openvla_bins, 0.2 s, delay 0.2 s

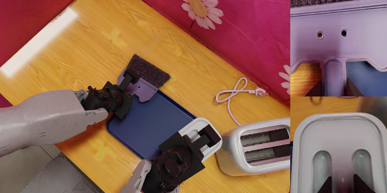R 126 131 665, 48 -13 87, 59 78 -21, 23. L -64 3 820, 29 -9 95, 77 62 -18, 25. Camera 819, 0 -27 -96

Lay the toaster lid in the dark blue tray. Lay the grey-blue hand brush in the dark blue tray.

121 130 148 127 125 120 0 131 134 112 129 129 135 1
